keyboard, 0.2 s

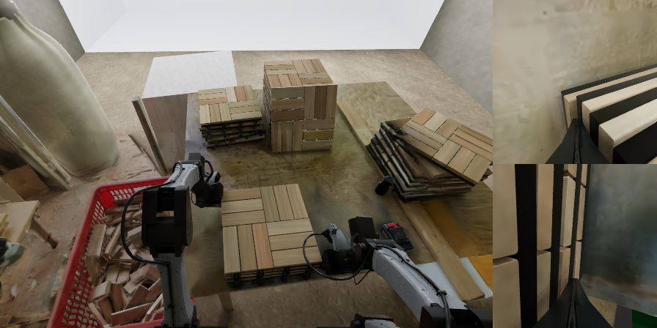R 223 779 267, -47 86 19, 88 45 17, 0. L -107 782 494, 43 90 8, 90 -43 2, 0. Camera 825, -1 75 66, 100 1 0

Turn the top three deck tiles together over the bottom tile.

R> d4 w1 L> a5 r1 s2
